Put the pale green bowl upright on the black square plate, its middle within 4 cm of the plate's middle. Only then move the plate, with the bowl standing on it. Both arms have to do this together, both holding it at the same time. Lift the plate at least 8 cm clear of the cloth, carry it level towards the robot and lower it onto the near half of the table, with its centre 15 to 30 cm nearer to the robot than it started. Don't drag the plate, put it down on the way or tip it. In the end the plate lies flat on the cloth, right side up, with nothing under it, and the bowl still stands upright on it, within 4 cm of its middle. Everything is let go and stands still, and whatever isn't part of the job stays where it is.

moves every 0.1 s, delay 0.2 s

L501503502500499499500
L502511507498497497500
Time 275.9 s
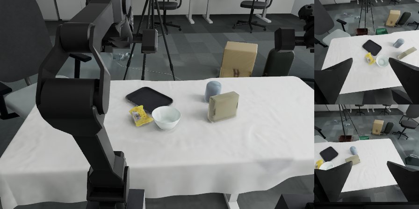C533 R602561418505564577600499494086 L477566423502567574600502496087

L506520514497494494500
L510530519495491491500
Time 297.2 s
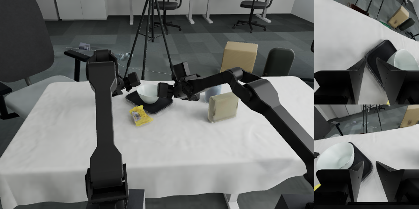C533 R519639483478559578597521512030 L464642489522575562592463512027

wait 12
R500506501 L501506501
R500512502 L501510503
R502517502 L500513503
R500510502 L500508502
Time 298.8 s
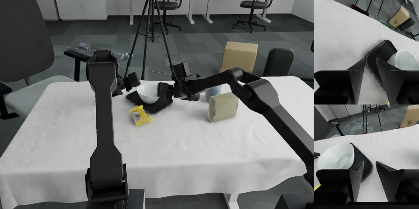C533 R519640483478558578597521512030 L464642489522575562592463512027

R500510502 L500508502
R500512503499500500500 L501509503
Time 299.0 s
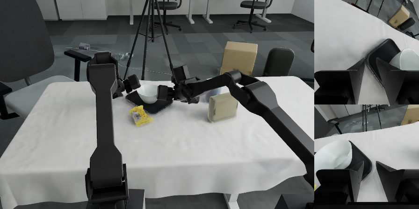C533 R519643484478559578597521512030 L464645489522575562592463512027

R500510501 L500508502
R500507501 L500506501
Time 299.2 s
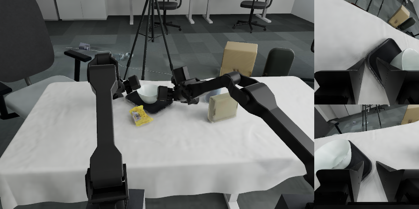C533 R519644484478558578597521512030 L464647490522575563592463512027

R501506502 L499505502
R500505501500501500470 L500503501500500500473
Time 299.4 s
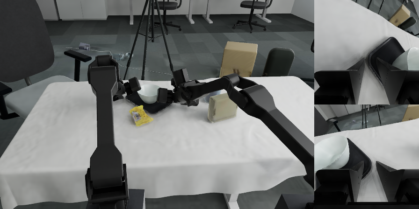C533 R519647484478559577597521512030 L464648490522575562592463512027

R500503500500500500470 L500503500500500500473
R500501500500500500484 L500500500500500500489
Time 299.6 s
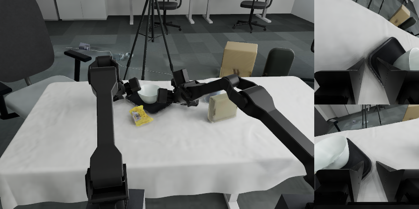C533 R519647484478559577597521512023 L464649490522575562592463512019

R501502500499500500493 L500500499500500500495
R501500500500500500493 L500500500500500500495
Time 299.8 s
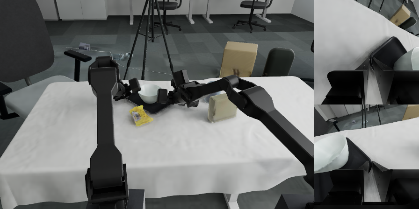C533 R519648485478559578597521511007 L464650490522575562592463512006

R500500500500500500493 L500500500499500500495
R501500500 L500497500
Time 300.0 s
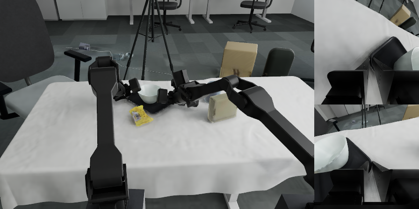C533 R519648485478559577597521511007 L464650490522575562592463512006

R500495501 L500495500
R501494500 L500493500
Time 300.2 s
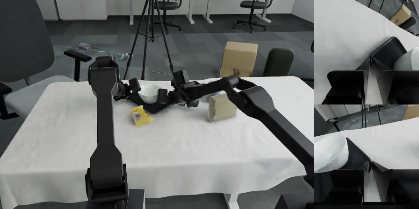C533 R519648485478559577597521512007 L464650490522575562592463513006

R500493500 L501492500
R505493501 L504494500
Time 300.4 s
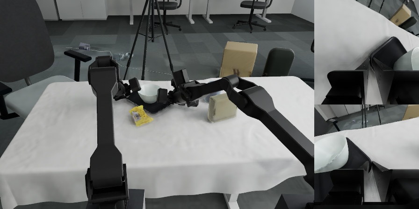C533 R519647484478559577597521512007 L464649490522576562592463513006

R508495500 L508493501
R510496500 L510494501
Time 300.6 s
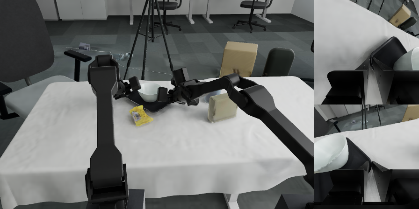C533 R519646485478559577597521511007 L465647490522576562592463513006

R509494501 L508492501
R506490501 L506491500
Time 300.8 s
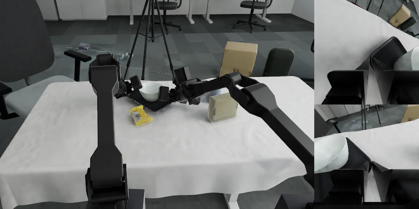C533 R521645485478559577597522511007 L466646490522576562592463513006

R504486500 L504487500
R503489500 L502489500
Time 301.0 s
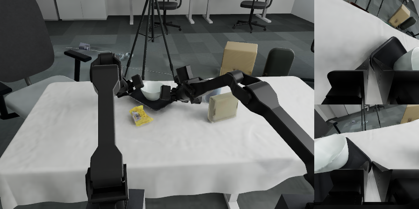C533 R522643485478559577597522511007 L468645491522576562592463513006

R502490500 L500489500
R500486499 L501488499
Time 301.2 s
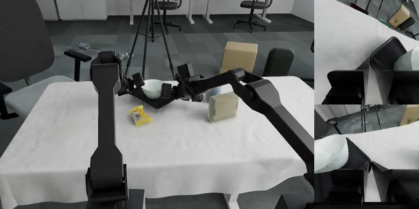C533 R523640485478559577597522511007 L469642491522575562592463512006

R501484499 L501484500
R501491500 L500490500
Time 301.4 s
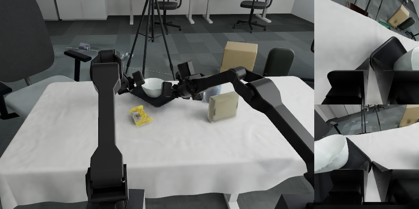C533 R523639485478560577597522511007 L469641491522576562592463513006

R500497500 L500497500
hold
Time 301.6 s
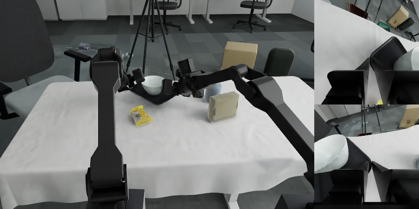C533 R523636485478559577597522511007 L469638491522576562592463512006

hold
hold
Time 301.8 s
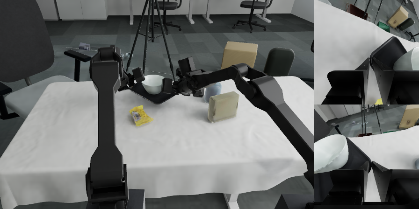C533 R523635485478559577597522511007 L469637491522575562592463512006

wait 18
R501493500 L501494500
R500487500 L500487500
R500484500 L500485499
R500484500 L500484500
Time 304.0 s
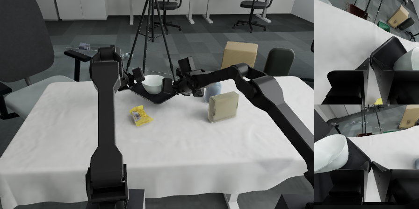C533 R523635485478560577597521511007 L469636490522576562592463513006

R500486499 L499485500
R500484500 L500485499
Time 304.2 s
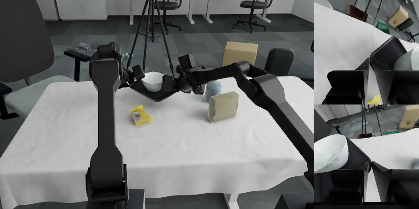C533 R523631485478559577597522511007 L469632491522576562592463512006

R500485500 L500483499
R501484500 L500484499
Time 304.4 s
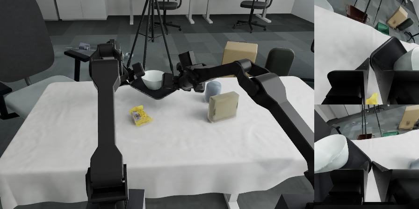C533 R524629485478560577597521511007 L469630491522576562592463512006

R500485499 L500485499
R500490500 L500490500
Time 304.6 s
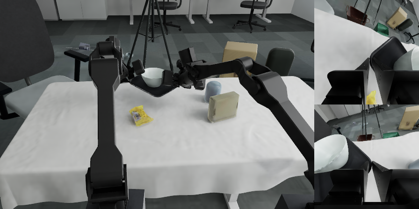C533 R523625485478559577597522511007 L469627490522576562592463512006

R502492497 L502492497
R504491493 L503491493
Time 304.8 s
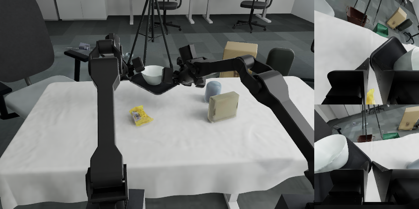C533 R523622485478559577597522511007 L469624490522576562592463512006

R506491491 L505489491
R506489491 L505489490
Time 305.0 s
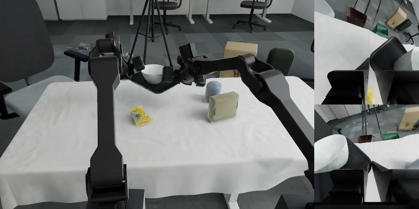C533 R524621484478559577597522511007 L470623490522576562592463512006

R506492492 L504491492
R506495491 L506496491
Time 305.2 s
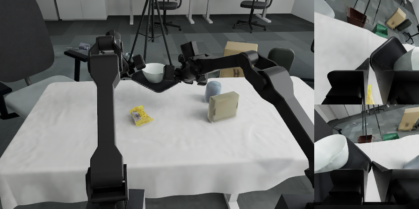C533 R525619482478559577597522511007 L471620488522576562592463512006

R507499489 L507499489
R509501488 L508501487
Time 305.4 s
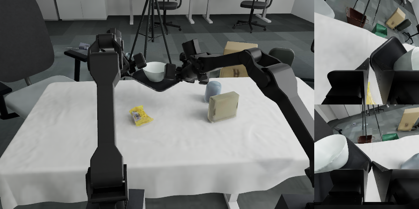C533 R526617481478559577597522511007 L472619486522576562592463512006

R508501487 L508500488
R508501487 L508499488
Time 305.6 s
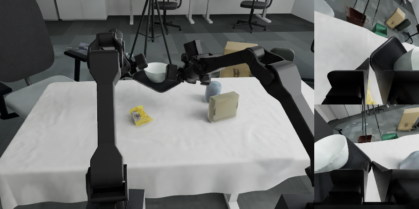C533 R527617478478559577597522512007 L473619484522576562592463512006

R505501492 L504500492
R505500492 L505500491
